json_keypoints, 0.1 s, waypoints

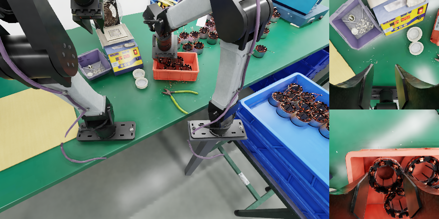R 344 -21 48, 55 -8 -83, -9 -100 4, 55. L 269 215 242, 47 1 -88, 1 -100 0, 35. Camera -253 17 544, 54 -4 -84, -4 -100 2
{"right": {"points": [277.9, -10.7, 147.9, 347.6, 16.3, 46.9, 340.9, -57.8, 50.0]}, "left": {"points": [211.6, 214.5, 347.7, 268.9, 188.2, 242.0, 268.1, 242.7, 242.0]}}

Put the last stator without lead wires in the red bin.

{"right": {"points": [278.8, -8.6, 144.1, 347.4, 27.3, 43.3, 341.6, -56.8, 44.6]}, "left": {"points": [210.9, 215.6, 347.4, 268.6, 188.1, 242.2, 268.4, 242.7, 242.0]}}
